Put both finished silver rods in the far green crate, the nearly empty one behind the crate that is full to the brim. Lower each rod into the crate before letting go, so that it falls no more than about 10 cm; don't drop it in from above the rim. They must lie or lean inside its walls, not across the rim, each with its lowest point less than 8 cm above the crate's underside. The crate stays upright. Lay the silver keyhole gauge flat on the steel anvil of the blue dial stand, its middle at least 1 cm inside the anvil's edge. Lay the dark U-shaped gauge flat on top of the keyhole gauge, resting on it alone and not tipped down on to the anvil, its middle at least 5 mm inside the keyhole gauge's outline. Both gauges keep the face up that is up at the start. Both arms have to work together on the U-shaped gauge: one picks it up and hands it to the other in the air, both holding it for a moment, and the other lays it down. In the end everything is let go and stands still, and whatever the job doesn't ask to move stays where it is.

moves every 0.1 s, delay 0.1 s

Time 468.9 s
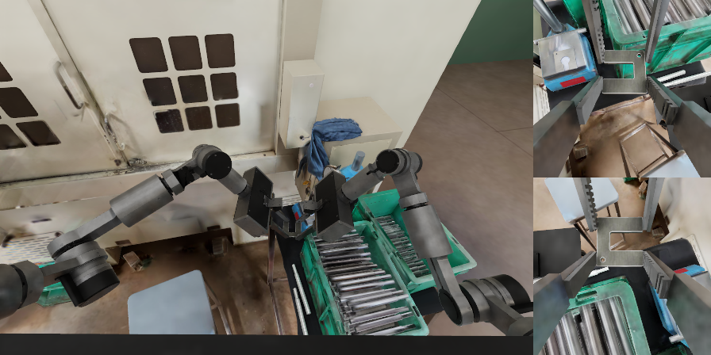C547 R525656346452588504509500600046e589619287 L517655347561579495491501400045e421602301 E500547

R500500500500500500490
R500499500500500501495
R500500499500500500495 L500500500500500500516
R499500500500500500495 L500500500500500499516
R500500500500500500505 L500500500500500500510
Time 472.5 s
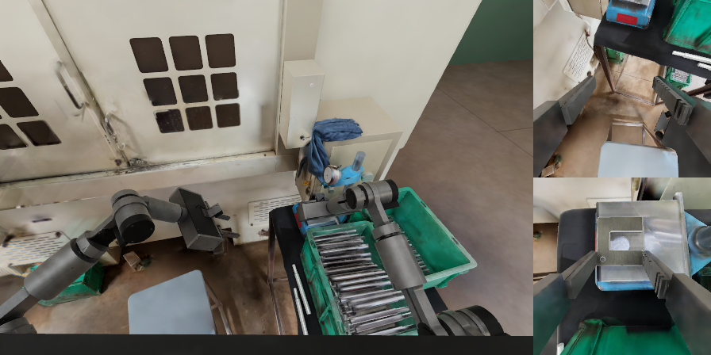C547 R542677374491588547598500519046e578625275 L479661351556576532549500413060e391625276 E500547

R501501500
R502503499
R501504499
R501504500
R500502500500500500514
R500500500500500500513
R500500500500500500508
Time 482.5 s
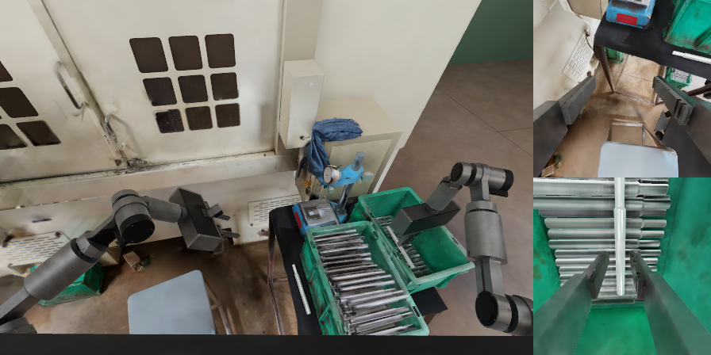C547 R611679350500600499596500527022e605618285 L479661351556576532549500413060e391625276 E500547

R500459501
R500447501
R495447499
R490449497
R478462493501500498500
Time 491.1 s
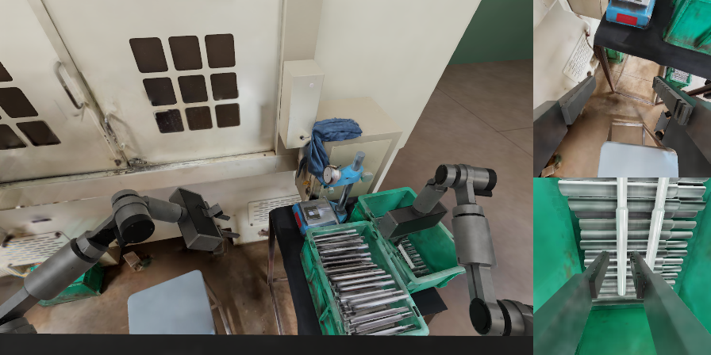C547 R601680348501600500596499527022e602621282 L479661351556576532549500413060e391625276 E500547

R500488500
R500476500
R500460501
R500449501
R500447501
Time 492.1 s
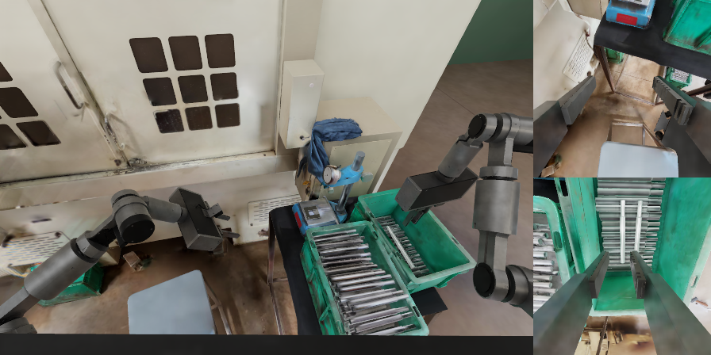C547 R601647349500600500596500527022e604611294 L479661351556576532549500413060e391625276 E500547

R500496500
hold
hold
hold
hold
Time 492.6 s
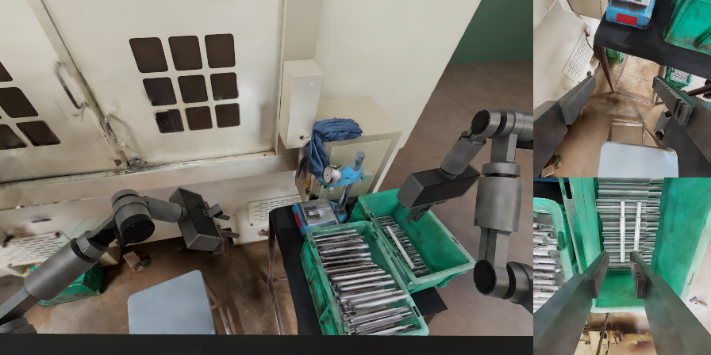C547 R601646348500600500596500527022e604610295 L479661351556576532549500413060e391625276 E500547

hold
hold
hold
hold
hold
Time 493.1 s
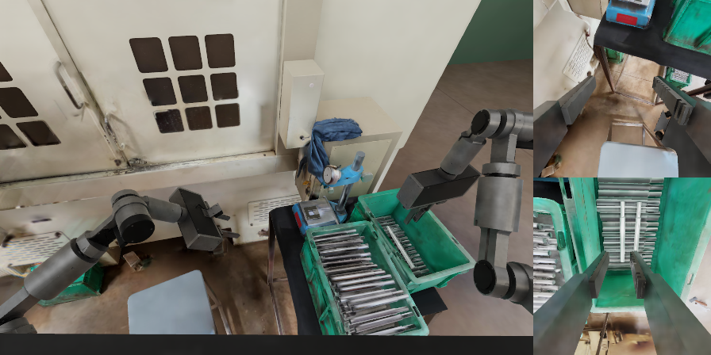C547 R601646348500600500596500527022e604610295 L479661351556576532549500413060e391625276 E500547

hold
hold
hold
hold
hold
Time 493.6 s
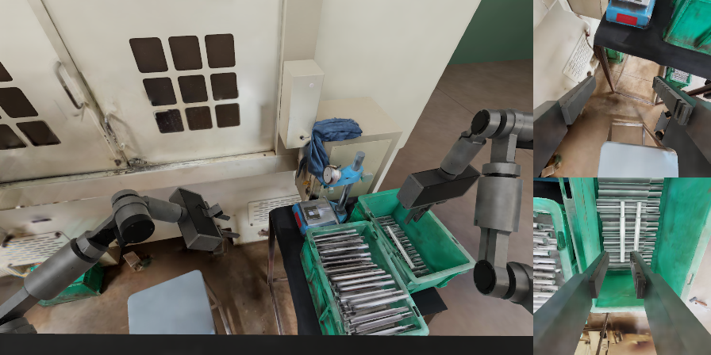C547 R601646348500600500596500527022e604610295 L479661351556576532549500413060e391625276 E500547

done
